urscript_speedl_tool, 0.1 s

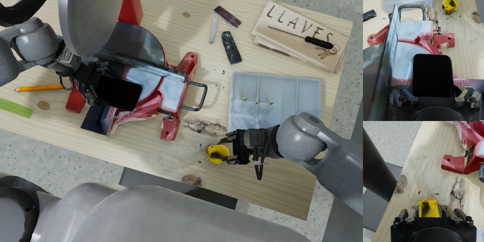R 112 934 99, -45 89 -1, -3 0 100, 40. L -200 919 273, 48 87 -14, -28 0 -96, 85. Camera 1020, 0 98 20, 100 0 0

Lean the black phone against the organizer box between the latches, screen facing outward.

speedl(in_tool([0.000, 0.000, 0.000, 0.00, 0.00, 0.00]), a=5) # right
rq_move(144) # right
speedl(in_tool([0.128, 0.052, -0.132, 0.02, -0.02, -0.01]), a=5) # left
rq_move(128) # left
